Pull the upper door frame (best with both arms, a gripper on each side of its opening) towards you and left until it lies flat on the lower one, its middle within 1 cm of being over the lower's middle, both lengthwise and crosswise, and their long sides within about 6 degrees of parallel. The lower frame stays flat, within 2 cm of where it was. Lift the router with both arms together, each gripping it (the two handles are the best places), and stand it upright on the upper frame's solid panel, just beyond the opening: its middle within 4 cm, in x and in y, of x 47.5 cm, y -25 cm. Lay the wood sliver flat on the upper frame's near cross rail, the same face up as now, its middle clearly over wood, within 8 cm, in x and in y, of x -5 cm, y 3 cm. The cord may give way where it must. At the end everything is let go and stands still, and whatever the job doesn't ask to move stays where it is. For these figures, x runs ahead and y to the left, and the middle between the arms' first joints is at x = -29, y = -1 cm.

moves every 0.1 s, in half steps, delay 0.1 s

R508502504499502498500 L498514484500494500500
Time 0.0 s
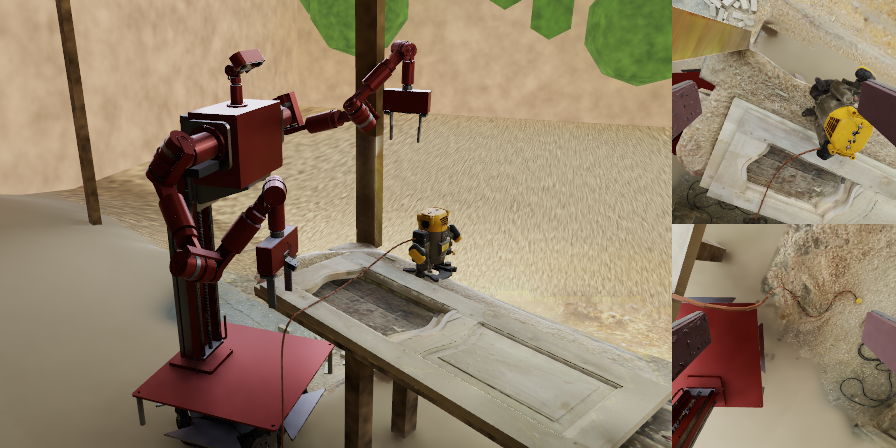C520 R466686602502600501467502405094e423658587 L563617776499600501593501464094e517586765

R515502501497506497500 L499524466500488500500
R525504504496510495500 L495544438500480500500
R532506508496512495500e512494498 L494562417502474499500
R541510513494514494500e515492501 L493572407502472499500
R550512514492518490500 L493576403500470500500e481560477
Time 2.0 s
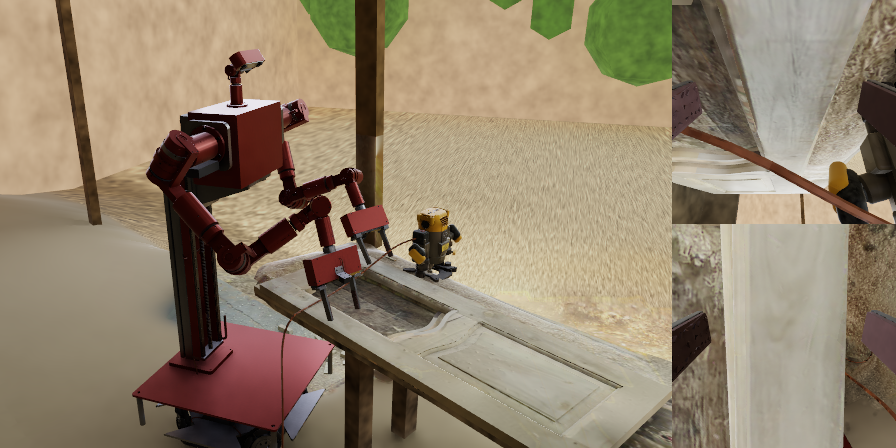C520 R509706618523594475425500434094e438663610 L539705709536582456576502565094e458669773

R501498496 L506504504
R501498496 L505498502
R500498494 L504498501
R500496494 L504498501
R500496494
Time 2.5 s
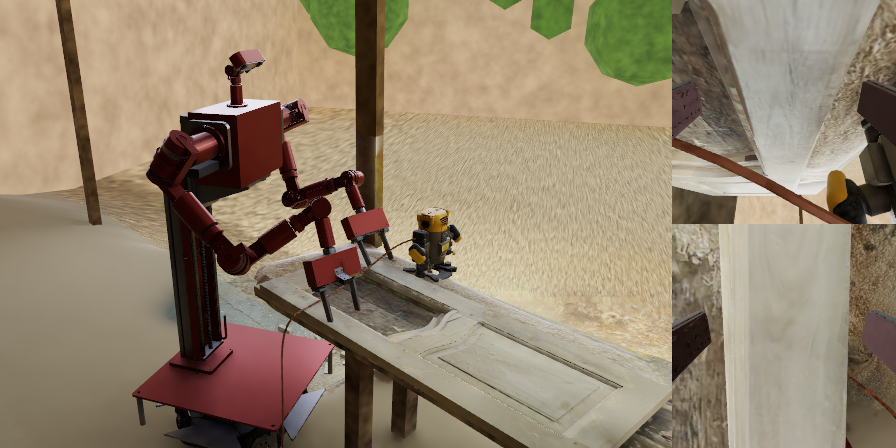C520 R509707618523594474425500434094e437663609 L540707710537582457575501566094e461672777

R501498496
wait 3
R496502495507502491500 L503502503492500507500
R490504491515500482500 L506506506484500516500
R491516493516500484500 L503514503485500518500e539512533
R495526498512500487500 L503522501488500515500e538514542
R504518505506500494500 L494516496496502506500
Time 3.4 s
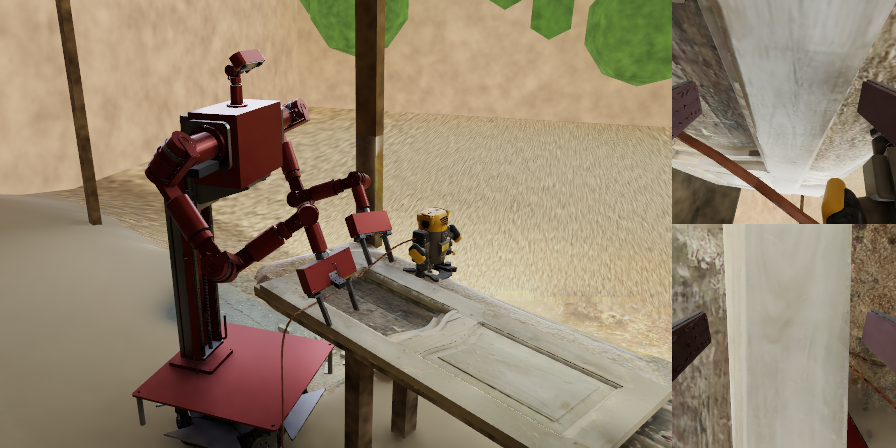C520 R508709617533593483425515435094e429667606 L541708710528581448575515564094e465673780

R512508511 L485508488
R512508509493500509500 L488510491507500491500
R506514504485500518500 L495514498514498485500e502512525
R503514501484500516500 L500516500514498485500e513512531
R497512499488500513500 L504516505512500485500
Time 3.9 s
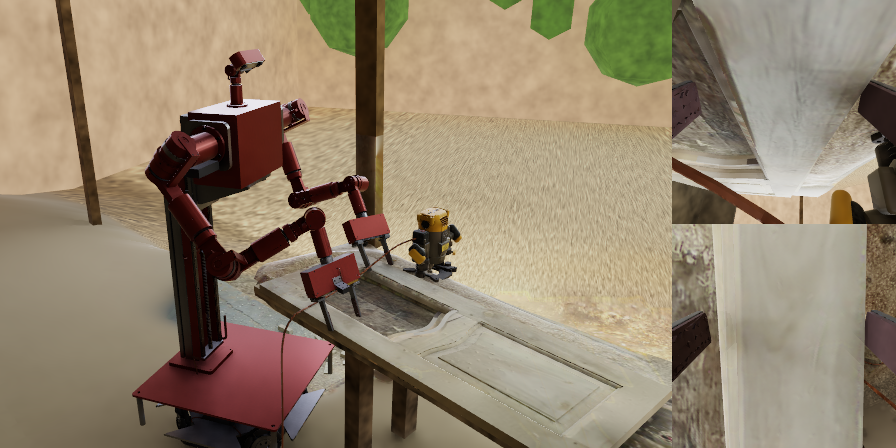C520 R509713617527594478424506435094e432666608 L540712709534582453575506565095e466675784

R497506499494500508479 L503508503507500491480
R500500500499500503479 L501504502502500499480
R500500500500500500483 L500502500501500502484
R500500500500500500484 L498500501500500500484
R500500500498500501483 L498500501500500500484
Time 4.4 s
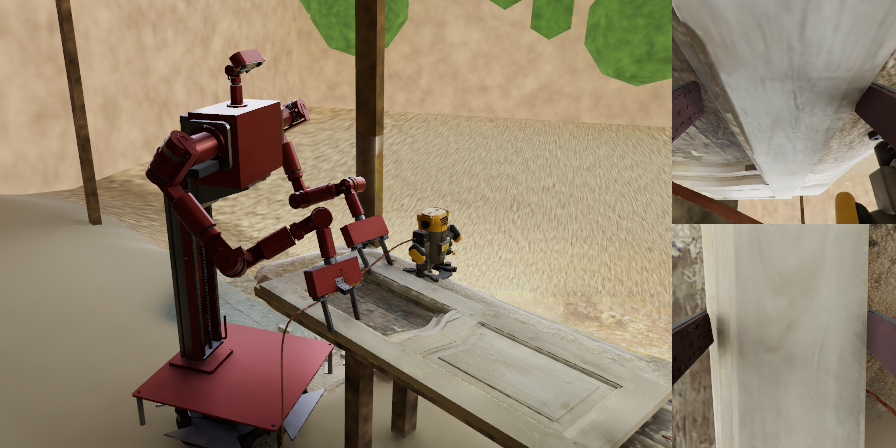C520 R509714617522594474424500435091e435665610 L540713709538582457576499565091e466676786

hold
hold
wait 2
R497500510 L493500511
R493500522500498500490 L487500524
R490500527 L483502529500498500490
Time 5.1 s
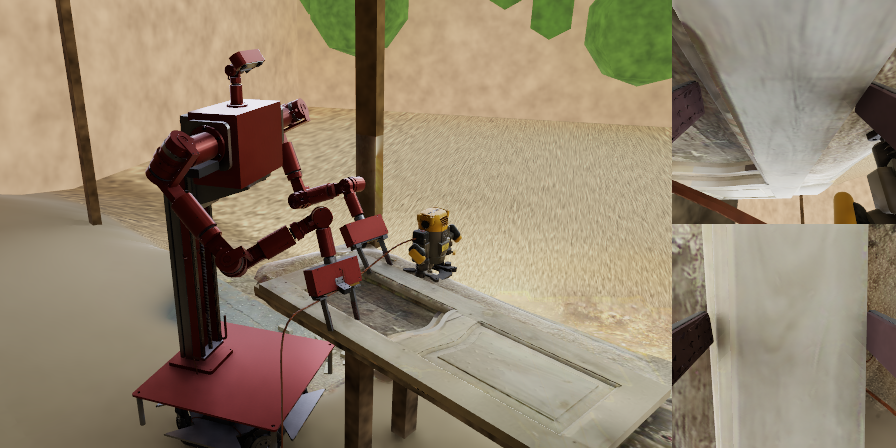C520 R508714619522594474424499435091e435665611 L539713711538582457576500565091e465676787

R490500527500498500490 L483502529e496512537
R491500529 L483502529500498500490e502512542
R491502529502496499490 L483502531
R492500526 L485502529501498502490
R493500524 L485500524
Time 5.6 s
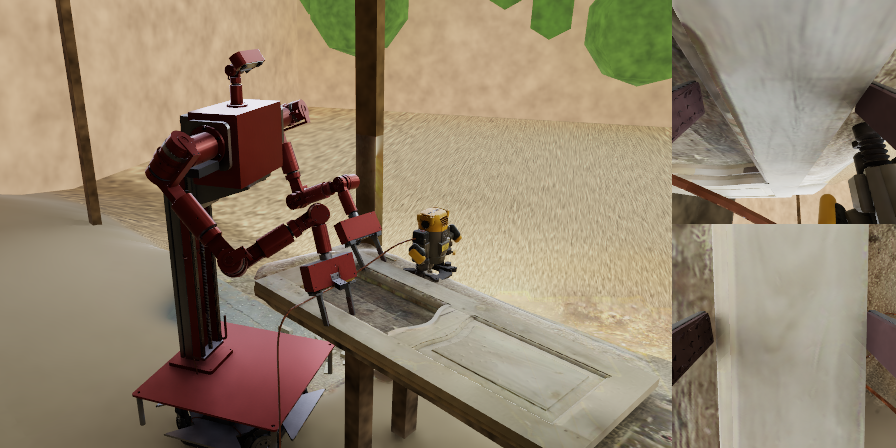C520 R505714626522594474425499434091e435667614 L534713719539582457575500567091e462679795

R498500513 L490500514
R501500504 L497500503
hold
hold
R500500500500500500514 L497500499500498500514
